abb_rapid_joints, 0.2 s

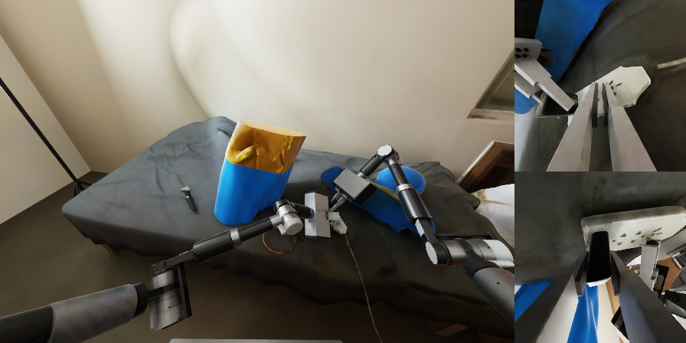R joints 159 -70 -106 -39 65 122 97, 650 -311 44, -26 60 -76, -96 -15 21, 19. L joints -126 -116 156 -65 -23 44 39, 584 -309 41, 28 -80 -53, -83 7 -55, 4. Torso joints 114. Base. Camera 139 1 588, 81 0 -58, 1 -100 1
T_ROB_R: MoveAbsJ [158.8,-69.7,-106.0,-39.1,64.8,121.7,96.8], vmax, fine, tool0;
T_ROB_R: g_MoveTo 18.6;
T_ROB_L: MoveAbsJ [-126.2,-115.7,156.2,-65.5,-23.0,43.7,39.0], vmax, fine, tool0;
T_ROB_L: g_MoveTo 4.2;
Set_torso [114.0];
Set_base [0.0,0.0,0.0];

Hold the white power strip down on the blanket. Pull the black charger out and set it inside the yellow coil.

T_ROB_R: MoveAbsJ [159.3,-69.7,-105.8,-39.4,64.8,122.5,97.9], vmax, fine, tool0;
T_ROB_R: g_MoveTo 0.0;
T_ROB_L: MoveAbsJ [-126.2,-115.7,156.1,-65.4,-23.1,44.2,39.3], vmax, fine, tool0;
T_ROB_L: g_MoveTo 4.6;
Set_base [0.1,0.0,0.0];
